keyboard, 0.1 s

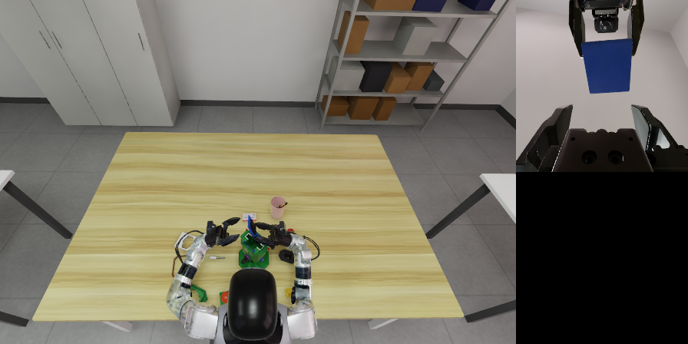R 17 828 423, -92 -39 9, -1 -20 -98, 55. L -53 798 421, 80 -59 10, -1 16 99, 68. Camera 1116, 2 76 65, 100 -3 0

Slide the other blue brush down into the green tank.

R> x41
